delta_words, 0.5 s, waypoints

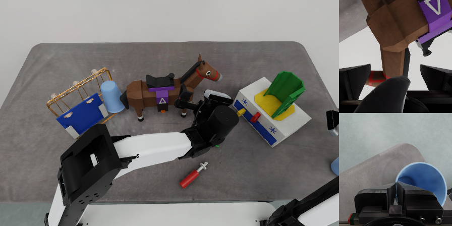R 607 589 227, 36 87 -34, -50 -13 -85, 3. L 81 496 388, -17 12 98, -86 -50 -9, 88. Camera 695, 0 85 52, 100 0 0

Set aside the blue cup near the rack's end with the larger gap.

R down 5 away 2 tipaway 1 close 3 L right 0
